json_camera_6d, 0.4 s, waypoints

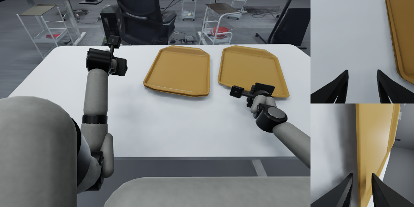R 443 -54 682, 33 -32 89, 15 -91 -38, 25. L -148 -157 676, 19 -13 97, 97 17 -17, 39. Base. Camera 490, -1 -69 -72
{"right": {"position": [0.443, -0.054, 0.682], "rotation": [-0.931, -0.259, 0.258, 0.147, -0.912, -0.383], "gripper": 0.025}, "left": {"position": [-0.148, -0.157, 0.676], "rotation": [0.141, -0.977, -0.162, 0.971, 0.168, -0.168], "gripper": 0.039}, "base": [0.000, 0.000, 0.000]}

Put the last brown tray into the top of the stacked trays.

{"right": {"position": [0.452, -0.067, 0.705], "rotation": [-0.930, -0.264, 0.255, 0.153, -0.910, -0.386], "gripper": 0.026}, "left": {"position": [-0.148, -0.157, 0.676], "rotation": [0.141, -0.977, -0.162, 0.971, 0.168, -0.168], "gripper": 0.040}, "base": [0.000, 0.000, 0.001]}
